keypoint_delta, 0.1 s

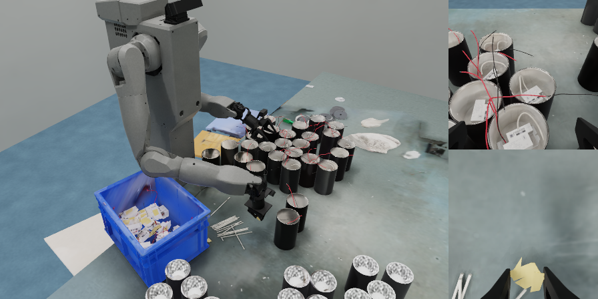R 157 1154 1150, 11 98 14, 76 1 -65, 27. L 230 949 1510, 77 38 -52, -57 0 -82, 89. Camera 1212, 0 56 83, 100 0 0

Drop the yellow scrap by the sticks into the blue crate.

R489491497520499482479499517 L500500500503500504497500496
